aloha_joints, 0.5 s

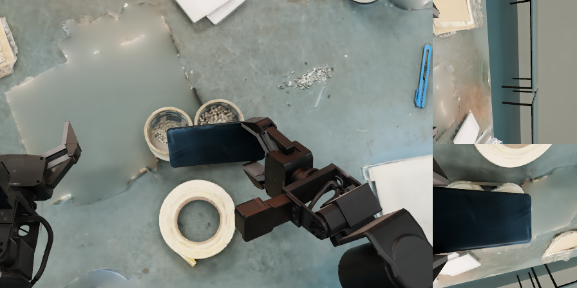R joints 13 -28 21 -127 53 16 40, 400 -96 100, 69 46 -56, 66 -6 75, 78. L joints 17 11 3 -135 10 37 -4, 468 221 189, 96 -15 -23, -16 -99 0, 107. Camera 195 -9 946, 24 -4 -97, -16 -99 0
[0.291, 0.191, 0.050, -2.354, 0.174, 0.638, -0.067, 1.00, 0.235, -0.482, 0.365, -2.222, 0.918, 0.272, 0.700, 0.73]

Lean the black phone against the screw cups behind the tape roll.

[0.291, 0.191, 0.050, -2.354, 0.174, 0.638, -0.067, 1.00, 0.226, -0.487, 0.426, -2.172, 0.987, 0.206, 0.586, 0.35]
